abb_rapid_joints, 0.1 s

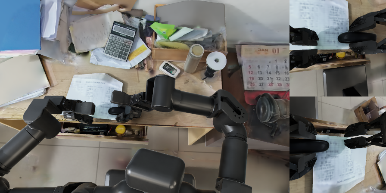R joints -84 -14 74 -103 -79 71 2, 368 166 32, 3 55 -83, 100 -6 0, 38. L joints 72 88 73 -133 22 32 -69, 343 292 31, 6 -35 -93, -99 6 -9, 10. Camera 69 39 1147, 32 1 -95, 4 -100 0
T_ROB_R: MoveAbsJ [-83.5,-14.1,74.2,-102.6,-79.3,71.0,2.2], vmax, fine, tool0;
T_ROB_R: g_MoveTo 38.5;
T_ROB_L: MoveAbsJ [72.0,87.5,73.1,-133.2,22.3,32.2,-68.7], vmax, fine, tool0;
T_ROB_L: g_MoveTo 9.8;

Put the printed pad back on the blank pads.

T_ROB_R: MoveAbsJ [-83.3,-14.4,74.5,-102.8,-79.0,70.8,2.3], vmax, fine, tool0;
T_ROB_R: g_MoveTo 0.0;
T_ROB_L: g_MoveTo 0.0;
